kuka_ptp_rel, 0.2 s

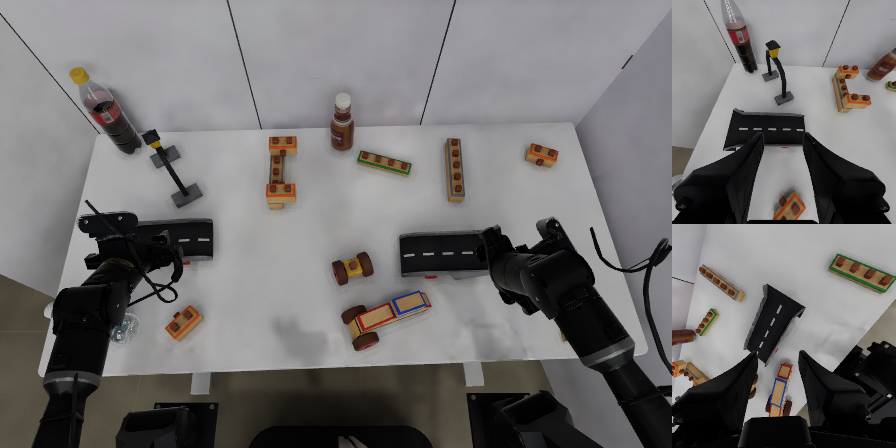R joints 20 62 -56 -12 67 85, 236 -262 175, 40 -4 -92, -82 -47 -33, 52. L joints 5 56 -44 2 34 -3, 299 332 184, 73 6 -68, 8 -100 0, 47. Camera 2 13 852, 43 -1 -90, -2 -100 0

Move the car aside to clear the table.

R: PTP_REL {A1 0.96, A2 1.93, A3 -0.31, A4 -0.17, A5 0.41, A6 6.18}
R: GRIP(52.7)
